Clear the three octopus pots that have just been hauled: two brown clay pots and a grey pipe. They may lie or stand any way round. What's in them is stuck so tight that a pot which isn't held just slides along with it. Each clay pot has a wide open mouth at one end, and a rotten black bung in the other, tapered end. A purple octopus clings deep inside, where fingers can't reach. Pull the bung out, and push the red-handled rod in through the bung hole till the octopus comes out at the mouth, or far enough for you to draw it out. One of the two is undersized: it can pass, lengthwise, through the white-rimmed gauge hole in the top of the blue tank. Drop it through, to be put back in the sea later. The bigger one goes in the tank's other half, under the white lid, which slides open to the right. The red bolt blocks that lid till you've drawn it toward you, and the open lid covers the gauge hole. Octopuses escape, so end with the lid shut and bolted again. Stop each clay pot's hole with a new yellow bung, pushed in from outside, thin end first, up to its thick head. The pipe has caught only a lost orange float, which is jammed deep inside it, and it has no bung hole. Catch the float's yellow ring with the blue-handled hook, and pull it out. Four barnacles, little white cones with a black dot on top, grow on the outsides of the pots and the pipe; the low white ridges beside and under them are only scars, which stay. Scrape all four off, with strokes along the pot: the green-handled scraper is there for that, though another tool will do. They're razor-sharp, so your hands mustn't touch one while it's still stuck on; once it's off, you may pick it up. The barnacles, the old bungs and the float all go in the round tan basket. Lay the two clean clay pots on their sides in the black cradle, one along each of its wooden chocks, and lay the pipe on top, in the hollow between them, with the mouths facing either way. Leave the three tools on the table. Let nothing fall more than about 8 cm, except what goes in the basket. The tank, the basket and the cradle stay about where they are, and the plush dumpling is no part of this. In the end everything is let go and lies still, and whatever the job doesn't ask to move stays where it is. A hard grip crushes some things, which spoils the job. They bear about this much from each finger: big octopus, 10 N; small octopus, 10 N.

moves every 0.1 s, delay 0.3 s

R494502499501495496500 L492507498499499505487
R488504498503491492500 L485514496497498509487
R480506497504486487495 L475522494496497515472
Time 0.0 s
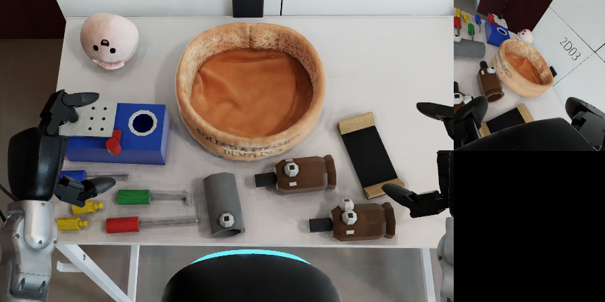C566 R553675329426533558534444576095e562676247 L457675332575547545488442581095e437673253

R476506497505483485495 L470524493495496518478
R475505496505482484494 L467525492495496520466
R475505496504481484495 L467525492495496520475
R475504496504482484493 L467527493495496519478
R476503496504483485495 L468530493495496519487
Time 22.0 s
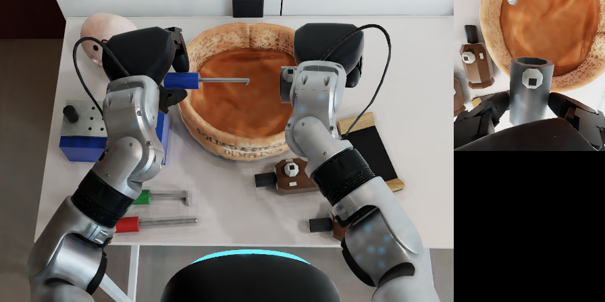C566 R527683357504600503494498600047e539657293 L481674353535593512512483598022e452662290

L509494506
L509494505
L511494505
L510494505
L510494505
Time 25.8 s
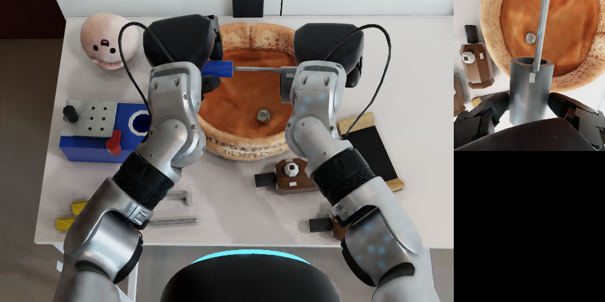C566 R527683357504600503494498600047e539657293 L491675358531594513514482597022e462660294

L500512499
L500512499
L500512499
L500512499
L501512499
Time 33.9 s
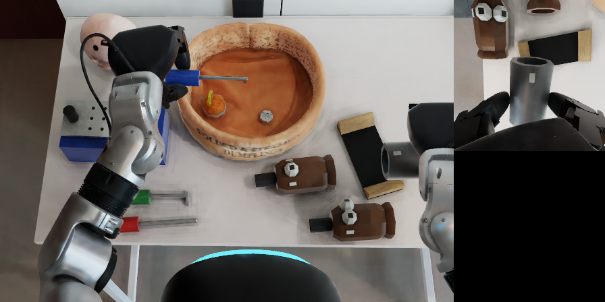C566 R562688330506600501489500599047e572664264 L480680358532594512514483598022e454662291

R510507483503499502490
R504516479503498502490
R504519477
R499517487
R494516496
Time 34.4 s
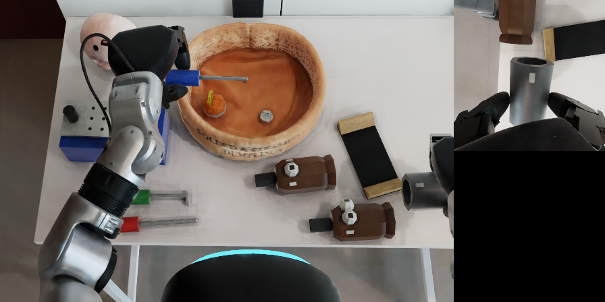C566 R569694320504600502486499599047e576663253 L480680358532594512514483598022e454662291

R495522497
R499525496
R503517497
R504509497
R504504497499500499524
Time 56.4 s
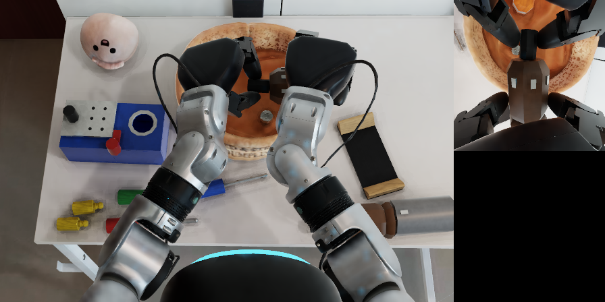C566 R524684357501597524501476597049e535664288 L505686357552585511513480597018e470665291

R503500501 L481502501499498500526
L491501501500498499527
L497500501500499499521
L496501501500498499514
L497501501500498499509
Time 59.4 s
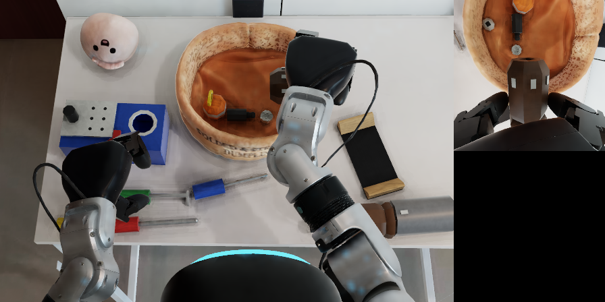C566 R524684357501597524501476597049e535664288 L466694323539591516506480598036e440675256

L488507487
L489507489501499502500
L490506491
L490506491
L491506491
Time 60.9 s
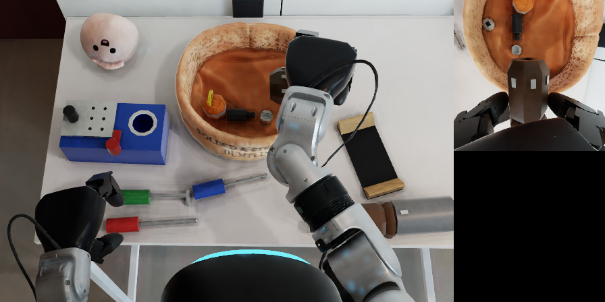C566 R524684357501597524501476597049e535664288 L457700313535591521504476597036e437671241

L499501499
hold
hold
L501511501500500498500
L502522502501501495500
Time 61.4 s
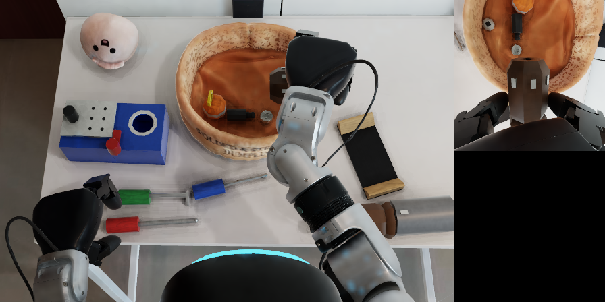C566 R524684357501597524501476597049e535664288 L456700312534592520504477597036e437671241

L504528502500501495500
L506528502500501497500
L505517501
L504509500
L503503500500501499475
L503503499499501499475
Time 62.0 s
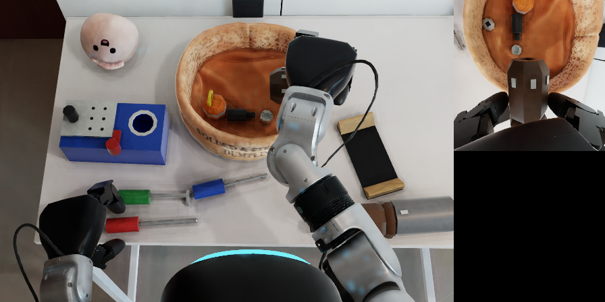C566 R524684357501597524501476597049e535664288 L456709313537590521502477597036e439673242

L504501500500501499481
L504500500500501499491
L503500500500501499491
L502500500500501499491
hold
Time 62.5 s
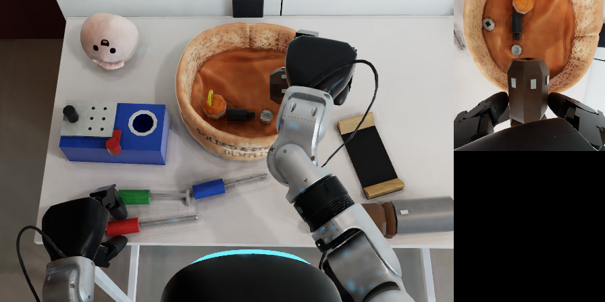C566 R524684357501597524501476597049e535664288 L456710313537590521503477597022e439673242

hold
hold
hold
R497491488497499502490 L498488499
R495483476494498503490 L496476498
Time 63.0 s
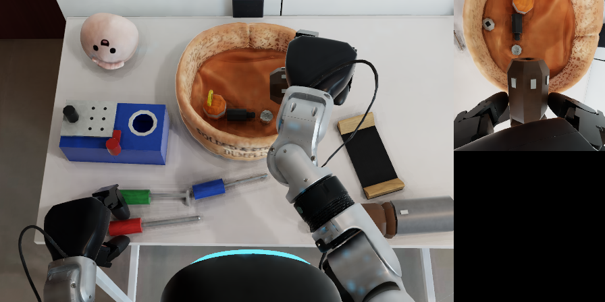C566 R524684357501597524501476597049e536664288 L457710313538590520504477597022e439673242

R492480465492497504490 L502465504503499503490
R489486460491496505490 L508462511505498505490
R490492463491496506490 L510467513506498507490
R492504468493496505490 L515473516505498507490
R493515473494497505490 L518478518505498506490
R495520476494498504490 L520481519505499506490
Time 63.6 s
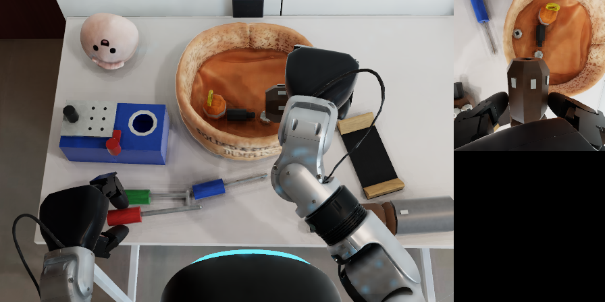C566 R521679346495599513499487599049e540666286 L459699315537590523504474597022e438673243

R496517481495499503490 L516486515503499505490
R497515486497499502490 L513489512503499505490
R498514490498499502490 L510491510502499504490
R499512492 L507492508502499504490
R498511493498500502490 L505493507502499503490
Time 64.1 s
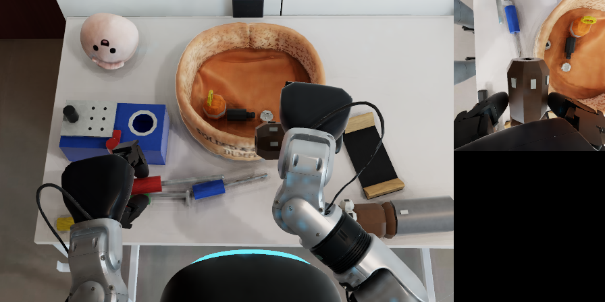C566 R519684336489599504495496600049e543671282 L467691322531591529505468595022e442676253

R498510494 L505494506502499503490
R499510495 L504494506502499503490
R500510494498500501490 L504494506502499503490
R500511494 L504494506503499502490
R499509494497499501490 L504494505502499502490
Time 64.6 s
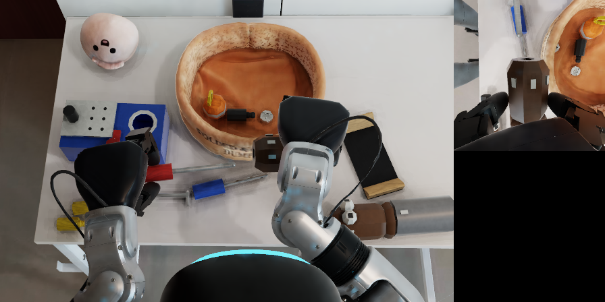C566 R518688333487599503495496600049e543673279 L471688325528591530505467594022e444677258

R499506496 L502496504
R499504497 L500496503
R500504497 L499498501
R501503498 L499497501
R500503498 L499497501
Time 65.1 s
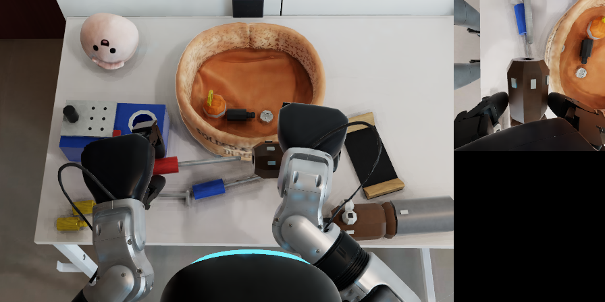C566 R518690332486599501494498600049e543674277 L473687327527591531505467594022e445677261

R500502498 L499497501
R501502499 L500497501
L500498501
hold
hold
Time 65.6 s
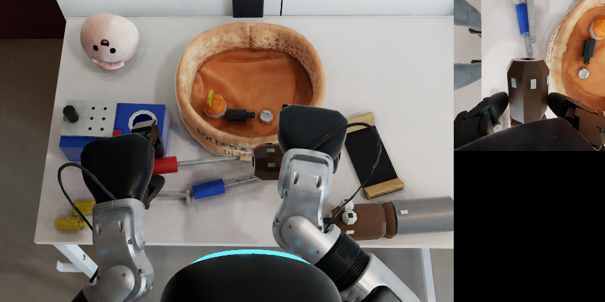C566 R518691332486599500494499600049e543674277 L472686327526591532505466594022e446677261

hold
Re509493509
Re516483518
Re515483517
R496503496
R499502498
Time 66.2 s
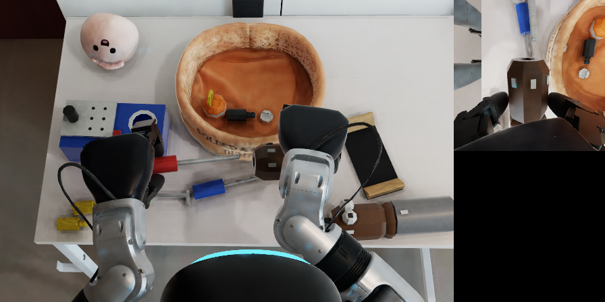C566 R518691332486599501494498600049e544673278 L472686327525591532505466594022e446677261

R504498502
R505498502
R503499501
hold
hold
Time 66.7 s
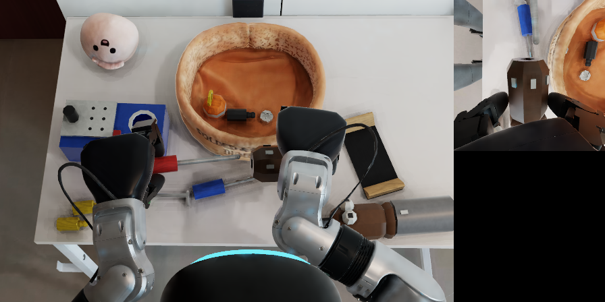C566 R517691331486599500494499600049e547670281 L472686327525591532505465594022e446677261

hold
hold
hold
Le490493507
Le481484515
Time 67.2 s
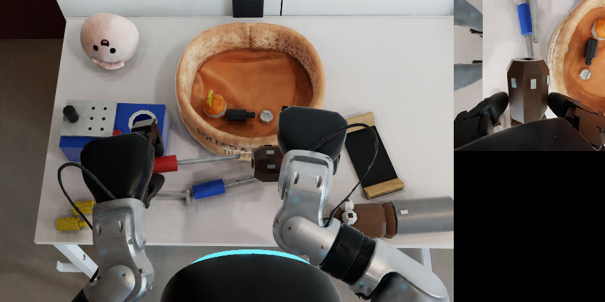C566 R518691331486599500494499600049e548670282 L472686327525591532505465594022e445677261

L501502498e480482516
L501505497
L499504498
L497500501
L496500501
L498500501
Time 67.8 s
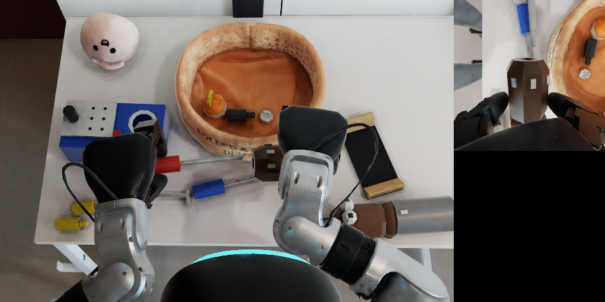C566 R518691331486599500494499600049e548670282 L473686327527591532505465594022e441673265

hold
hold
hold
hold
hold
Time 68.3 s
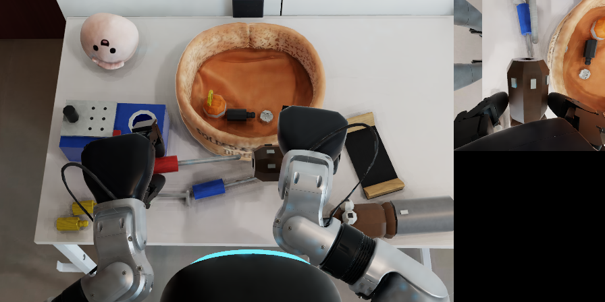C566 R518691331486599500494499600049e548670282 L473686327526591532505466594022e440673266

L503501499500504501490
L506503498499507502490
L506503498499507502490
L504503498499503501490
L506502500
L511502501
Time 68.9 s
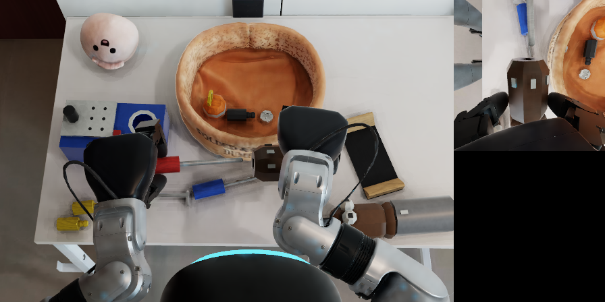C566 R518691331486599500494499600049e548670282 L473686327526592531510466593022e440672266

L513502501
L511503501
L508503500
L505501501
L505501501
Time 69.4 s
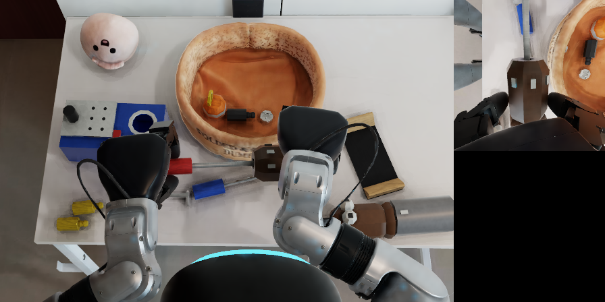C566 R518691331486599500494499600049e548670282 L478687327526592530512466593022e442673268

L507501501
L508501501
L507501501
L505501500
L503501500
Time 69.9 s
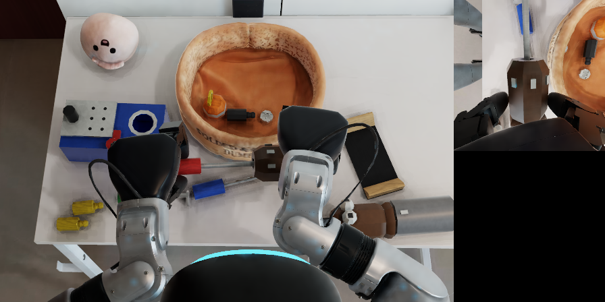C566 R518691332486599500494499600049e548670282 L480688327526592530511466594022e444674269

hold
hold
hold
hold
hold
hold
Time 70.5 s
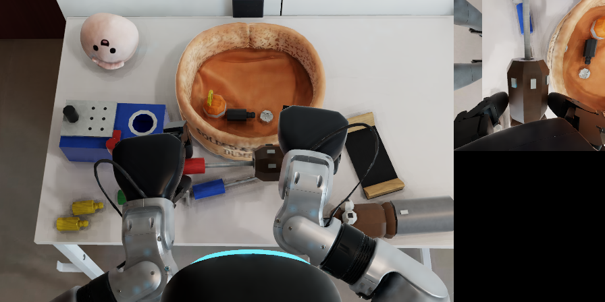C566 R518691332486599500494499600049e548670282 L481688327526592530511467594022e445674270

hold
hold
R489502493497499502490 L491499492505501502490
R479505485494498504490 L482498484511501505490
R470509479492496505490 L475499477516501508490
R470512479491496505490 L476500476517502508490
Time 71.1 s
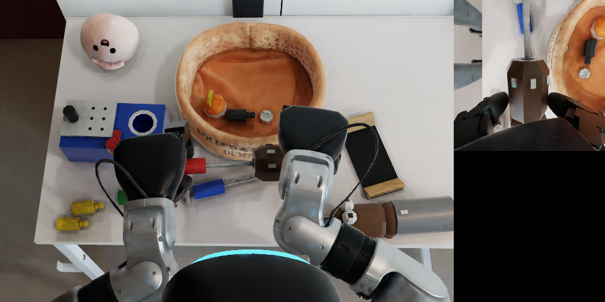C566 R517691331485599500494500600049e547670282 L481688327525592530511466593022e445674269

R475511482492497503490 L481500481514502507490
R477515482492498503490 L483504482513503506490
R476520481492497503490e481511486 L482510480514503506490
R480525484493497503490e483513482 L484517484511502505490
R488525491496498502490 L491520490507501503490
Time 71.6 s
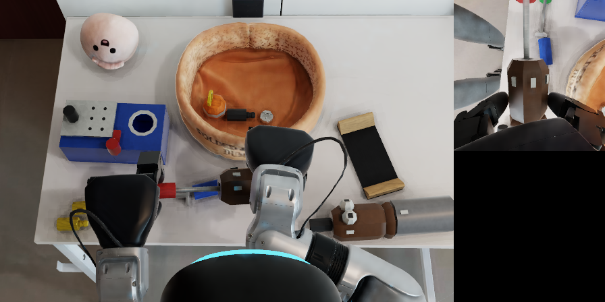C566 R505694324478597488488510599049e541671281 L471689318515586549517449584022e438673254

R497516498 L503515497
R498510497 L510512498
R499505497 L516508500
R499504496 L517507499
R499503496 L517507499
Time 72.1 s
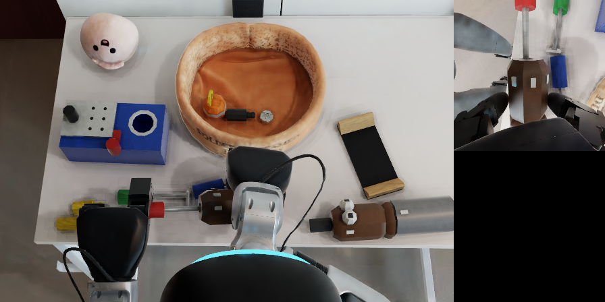C566 R499702320474595482486515598049e535675276 L468695314512580559522440577022e437672246

R498503496 L517508499
R498503496 L518507500
R499503497 L518507500
R499502498 L512505498
L505503497
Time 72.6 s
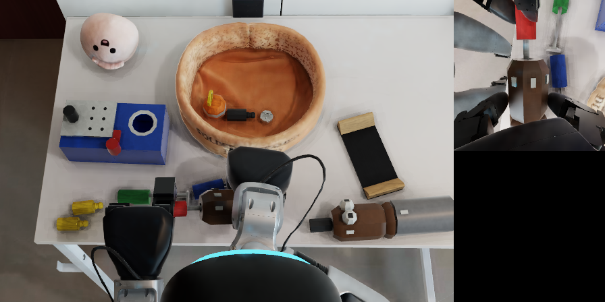C566 R499702320474595482486515598049e535675276 L475697315512580559522440577022e442676249

R495498499 L495499497
R495498499e497497504 L495498497e495497497
R492496499 L491496497
R497486500 L492485497
R500476500 L493475496
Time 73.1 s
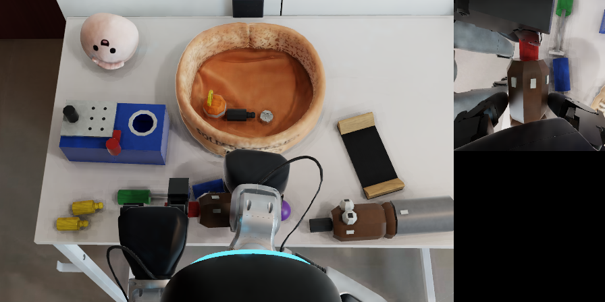C566 R498703319474595480485516597049e535675276 L478699315511580559523440577022e445678250

R509470502501501498490 L493467497499500498490
R514470503503502499490 L493466497
R525473503504503498490e519496506 L489466497497499496490
R533473504506503498490e525498501 L486465497496499495490
R540476507507504498490 L485471498495498494490
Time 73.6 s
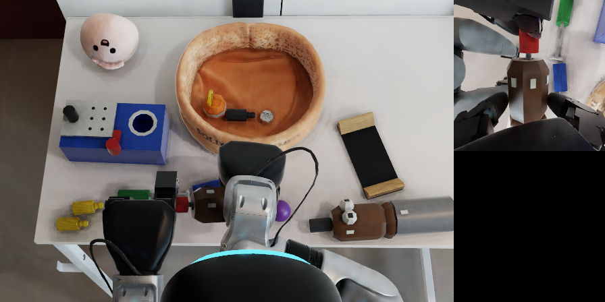C566 R498695319476595479485518597049e536671281 L475690315512581558523441577022e440675251

R542480509508504497490 L487477500494498494490
R527487506506503499490 L493488500495498495490
R527489506506503500490 L493493500493499496490
R531490507507503499490 L493495499492499496490
R540492514506503500490 L489503499490500495490
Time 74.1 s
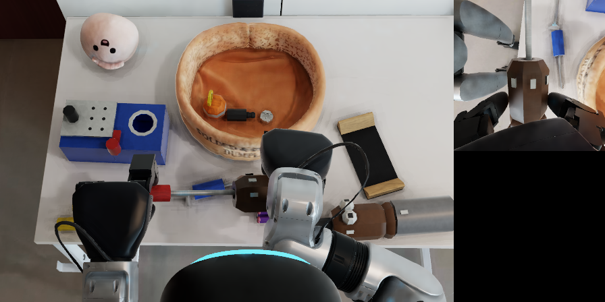C566 R512687319481597486489512599049e548670282 L471678314517583553519445581022e434670253

R538494520504501501490 L487513497490500493490
R527496518502501503490 L489514497492500495490e496496484
R527496519502501503490 L489515498492500494490
R532496521502501502490 L486517499492500494490
R540497524502502501490 L483521497490501494490
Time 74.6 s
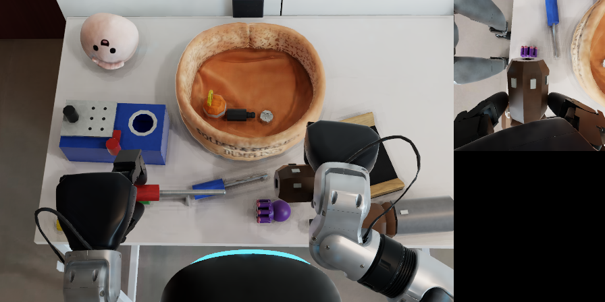C566 R526686323483598490491508599049e558668278 L468679314522588542516454587022e431666253

R528496518502502501490 L487514498493501496490
R525495517503502501490 L488513499493500496490
R525495516503502501490 L488514498493500495490
R528496516502502501490 L486517497492500495490
R524495514502502501490 L487514497493500496490
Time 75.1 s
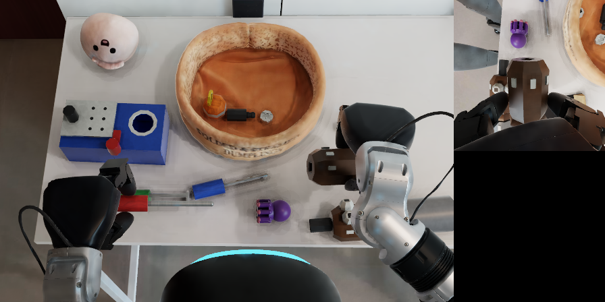C566 R537687329481598490489508599049e564666275 L463685314529590532515463592022e429664247

R519495511503503500490 L490509498495500497490
R514494508503503500490 L491508498495500497490
R510494506503503500490 L491508498495499497490
R508493505502503500490 L491508498495499497490
R508493505503503500490 L491508498496499498490
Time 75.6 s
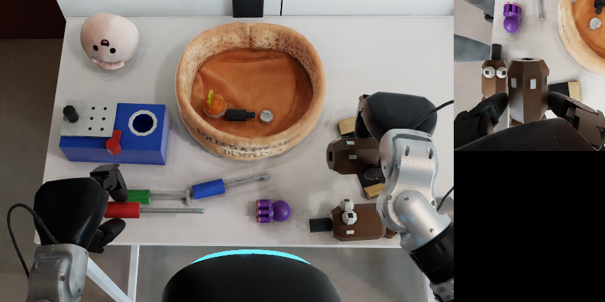C566 R544688333480598490489508599049e566665274 L459691313535591523515470594022e428663245

R508493505503503500490 L491508498496499498490
R507493505503502500490 L491508498496499498490
R505495503 L493505498497499498490
R503497502 L494503498
R502498502 L495501498
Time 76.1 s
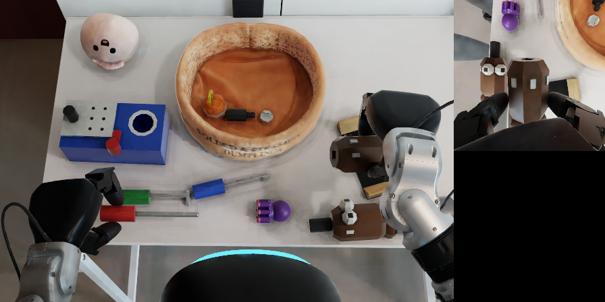C566 R545687333481598491490507599049e566665274 L457694313538591518514475596022e428662245

R501498501 L495501499
L495500499
L496500499
L497500499
hold
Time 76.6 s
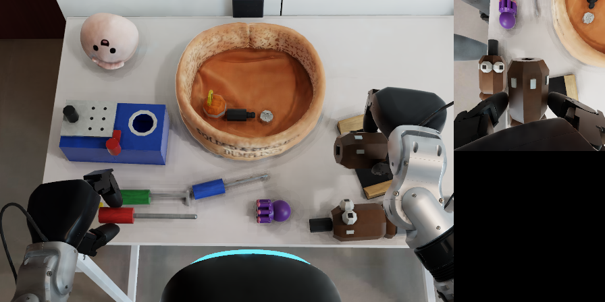C566 R546686334480598492491506599049e566664274 L457695313539591517515476596022e428662245

hold
hold
hold
hold
L499514500500499499490
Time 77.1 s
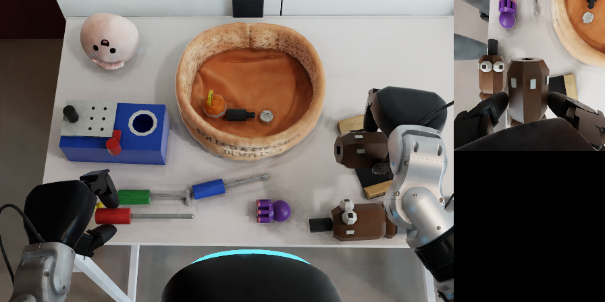C566 R546686334480598492491506599049e567664274 L456695312539591517513477596022e428662245

L498528500500499497490
L500535499499499496490
L502532499499500497490
L504526500
L504523501
L504515500
L503508499
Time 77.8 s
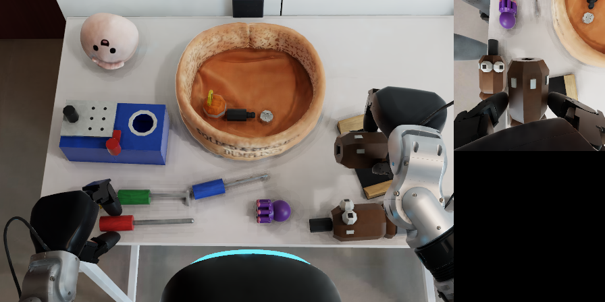C566 R546686334480598492491506599049e567664274 L455705313542589518510476597022e430665245

L503503499500501500520
L503501500500501500520
L503501500500501500515
L503501500500501500510
L502501500500501500508
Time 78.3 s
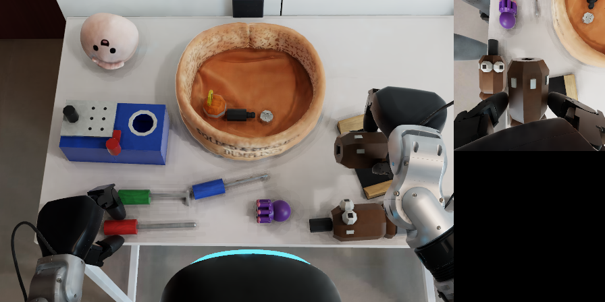C566 R546686334480598492491506599049e567664274 L455710313542589517510476597024e432667246

L501501500500501500506
L501501500500501500505
L501501499500500500505
L500501499499500500505
hold
